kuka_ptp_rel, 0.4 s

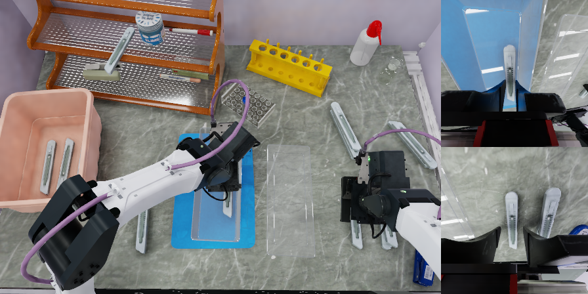R joints 1 76 35 -30 1 3, 227 -300 18, 33 -1 -94, -4 -100 0, 53. L joints -46 113 78 -36 -9 -44, 289 6 34, 34 -15 -93, -3 -99 15, 22. Camera 14 -5 845, 42 3 -91, 2 -100 -3

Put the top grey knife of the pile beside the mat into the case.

R: GRIP(49.7)
L: PTP_REL {A1 -0.01, A2 0.03, A3 -0.12, A4 0.19, A5 -0.07, A6 0.00}
L: GRIP(0.0)
